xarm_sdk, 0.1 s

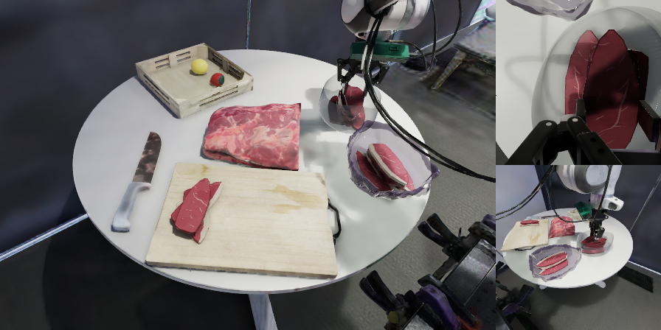R 665 -272 89, -3 0 -100, 71 71 -2, 56. Camera 227 501 606, 54 -46 -71, -62 -78 3
arm.set_servo_cartesian([664.6, -272.5, 89.5, -179.0, -1.2, 135.0])
arm.set_gripper_position(538)

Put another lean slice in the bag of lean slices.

arm.set_servo_cartesian([677.0, -277.4, 76.2, -179.8, -0.3, 135.5])
arm.set_gripper_position(254)
